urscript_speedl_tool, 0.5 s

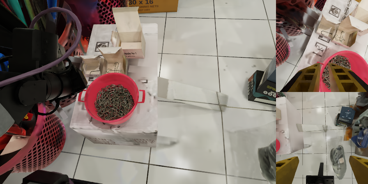R 303 238 164, 6 89 46, 99 1 -15, 94. L -206 410 252, 0 83 56, 92 -21 32, 14. Camera 547, -7 88 46, 100 8 0

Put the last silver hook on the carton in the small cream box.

speedl(in_tool([0.000, 0.000, 0.000, 0.00, 0.00, 0.00]), a=5) # right
rq_move(0) # right
speedl(in_tool([-0.135, -0.041, -0.006, -0.67, 0.26, 1.33]), a=5) # left
rq_move(216) # left
